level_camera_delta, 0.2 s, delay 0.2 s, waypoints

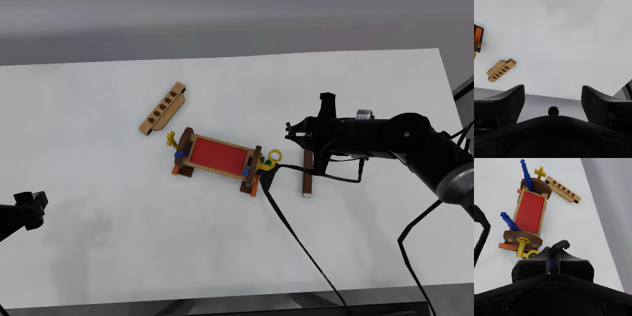R 109 554 231, -58 74 34, 13 -33 94, 7. L -352 489 82, -11 86 50, -97 2 -25, 69. Camera 774, 0 95 31, 100 0 0

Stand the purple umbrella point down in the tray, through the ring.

R485518497464513523493 L501502495498500499501
